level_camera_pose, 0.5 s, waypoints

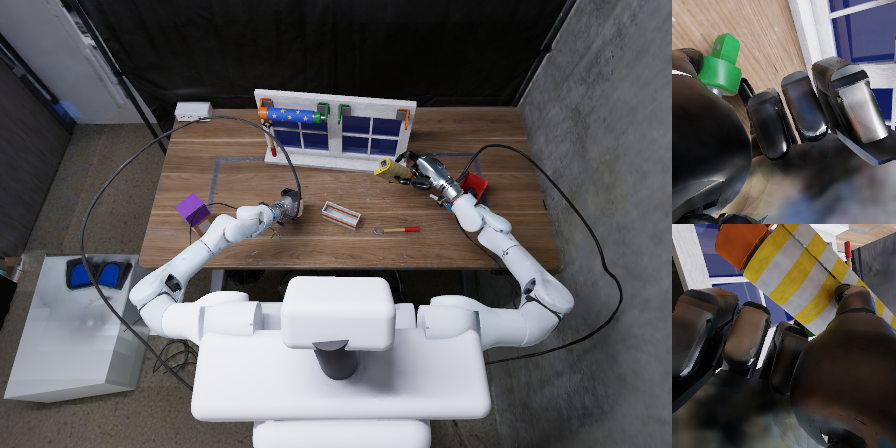R 185 1077 752, -81 51 28, -9 37 -92, 40, tips -25 -136 245, -24 -190 246, -5 -142 145, 20 -138 143, 37 -147 131. L -203 1267 733, -36 69 62, 86 -1 51, 34, tips -44 145 231, -44 190 229, -20 155 132, 0 156 130, 15 166 116. Camera 1308, -1 89 46, 100 2 0
R546769438419551528491537408040t500500500i500500500m500500500r500500500l500500500 L449817433464569562586499551034t500500500i500500500m500500500r500500500l500500500

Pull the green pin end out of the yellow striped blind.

R546769438418550528491537408015 L449821433464570562586499551011t500499500i500501500
